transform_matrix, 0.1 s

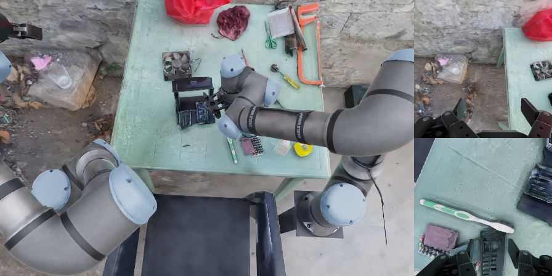R 337 -115 41, -14 -9 -99, 85 50 -17, 56. L 375 490 444, 51 1 -86, 2 -100 -1, 87. Camera -161 -26 1108, 37 1 -93, 5 -100 1
right matrix: -0.510 0.848 -0.144 0.337 0.860 0.502 -0.090 -0.115 -0.004 -0.170 -0.985 0.041; gripper: 0.056
left matrix: 0.860 0.016 0.510 0.375 0.011 -1.000 0.014 0.490 0.511 -0.006 -0.860 0.444; gripper: 0.087

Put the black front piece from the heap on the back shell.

right matrix: -0.510 0.845 -0.162 0.339 0.860 0.500 -0.100 -0.116 -0.004 -0.191 -0.982 0.017
